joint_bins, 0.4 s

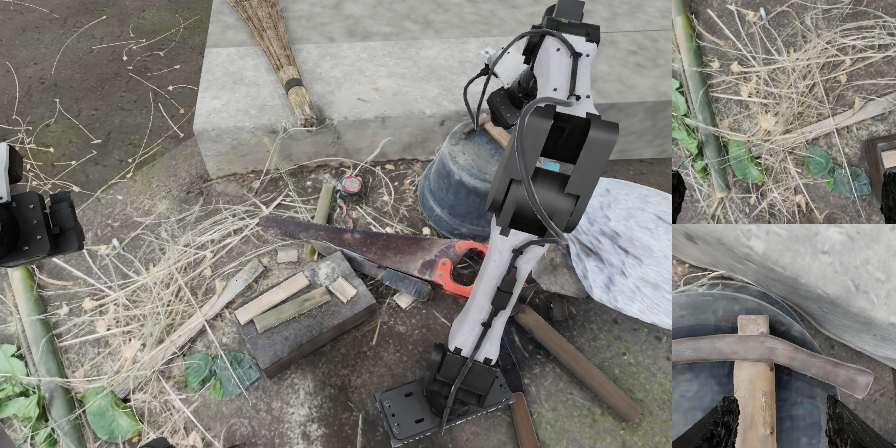R joints -39 119 113 -59 -8 -50, 404 -506 219, 41 -16 -90, 16 -96 24, 44. L joints 12 76 97 -85 5 9, 267 254 356, 45 1 -90, 1 -100 0, 94. Camera -100 7 795, 53 -18 -83, -32 -95 0

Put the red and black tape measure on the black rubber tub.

138 109 124 130 136 183 138 128 128 128 128 128 128 255
